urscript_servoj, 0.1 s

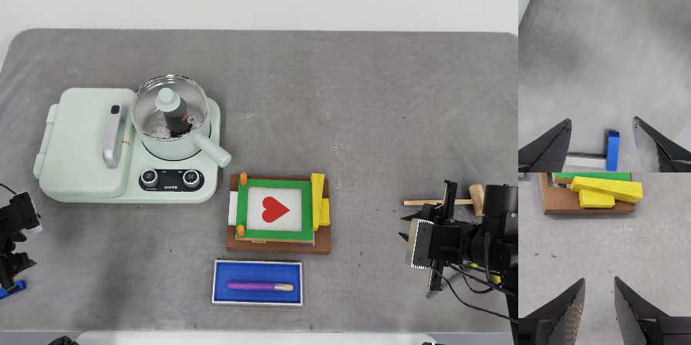R joints -9 54 52 -59 -29 -87, 237 -261 170, 44 38 -82, 90 -16 41, 22. L joints 36 76 61 -70 12 96, 201 412 112, 12 -11 -99, -87 -50 -5, 45. Camera 8 12 849, 44 -2 -90, 1 -100 3
servoj([-0.1525, 0.9494, 0.9113, -1.0277, -0.5098, -1.5210]) # right
rq_move(189) # right
servoj([0.6299, 1.3314, 1.0567, -1.2302, 0.2030, 1.6747]) # left
rq_move(122) # left

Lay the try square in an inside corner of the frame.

servoj([-0.1505, 0.9431, 0.9167, -1.0254, -0.5076, -1.5209]) # right
rq_move(188) # right
servoj([0.7179, 1.3463, 1.0193, -1.2066, 0.1435, 1.7917]) # left
rq_move(121) # left
